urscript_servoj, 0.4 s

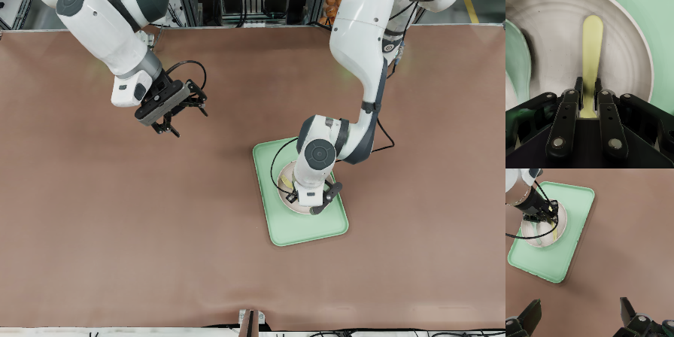R joints 17 -4 17 -125 21 142 -9, 480 -147 307, 17 37 -92, 53 -82 -23, 86. L joints -52 47 23 -91 -23 134 -64, 593 168 24, 0 1 -100, 72 -70 -1, 13. Camera 828 27 937, -34 -2 -94, 0 100 -2
servoj([0.3030, -0.0733, 0.2890, -2.1892, 0.3661, 2.4736, -0.1597]) # right
rq_move(0) # right
servoj([-0.9051, 0.8130, 0.4066, -1.5923, -0.4051, 2.3377, -1.1207]) # left
rq_move(215) # left

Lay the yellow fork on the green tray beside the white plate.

servoj([-0.9231, 0.7427, 0.4304, -1.6088, -0.3855, 2.2863, -1.1217]) # left
rq_move(254) # left
